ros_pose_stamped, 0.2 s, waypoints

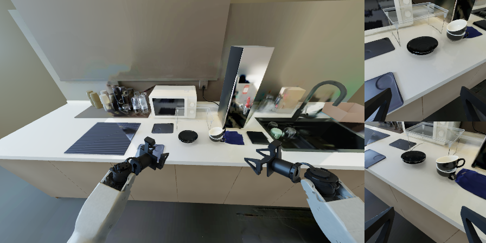R 493 -272 219, 79 47 -39, 51 -86 0, 89. L 539 177 201, 79 -49 -38, -53 -85 0, 89. Base. Camera 152 60 670, 81 0 -59, -1 -100 -1
right_pose: {position: {x: 0.4925, y: -0.2724, z: 0.2187}, orientation: {x: -0.803, y: -0.221, z: -0.534, w: 0.146}}
right_gripper: {position: 0.0891}
left_pose: {position: {x: 0.5390, y: 0.1769, z: 0.2013}, orientation: {x: 0.798, y: -0.226, z: 0.537, w: 0.154}}
left_gripper: {position: 0.0892}
base: {forward: 0.0000, left: 0.0000, turn_left: 0.000}

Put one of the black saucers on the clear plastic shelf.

right_pose: {position: {x: 0.4926, y: -0.2725, z: 0.2187}, orientation: {x: -0.803, y: -0.221, z: -0.534, w: 0.146}}
left_pose: {position: {x: 0.5388, y: 0.1767, z: 0.2015}, orientation: {x: 0.798, y: -0.226, z: 0.537, w: 0.155}}
base: {forward: 0.0097, left: -0.0021, turn_left: 0.000}
